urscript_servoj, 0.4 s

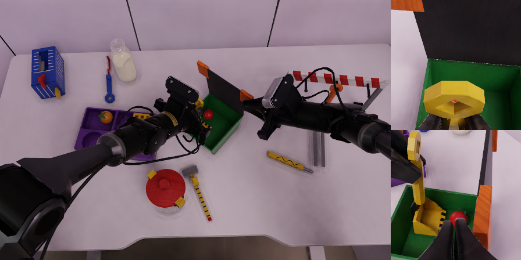R joints 7 102 -51 -85 -43 49, 386 -100 171, 45 76 -47, 86 -51 -1, 0. L joints -35 107 -61 -7 -2 7, 400 20 131, 61 -46 -65, -59 -80 1, 14. Camera -6 7 850, 44 2 -90, -1 -100 -3
servoj([0.1168, 1.7875, -0.8974, -1.4773, -0.7500, 0.8598]) # right
rq_move(255) # right
servoj([-0.6113, 1.8610, -1.0655, -0.1186, -0.0272, 0.1159]) # left
rq_move(220) # left

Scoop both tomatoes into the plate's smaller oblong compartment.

servoj([-0.6151, 1.8672, -1.0656, -0.1334, -0.0270, 0.1302]) # left
rq_move(255) # left
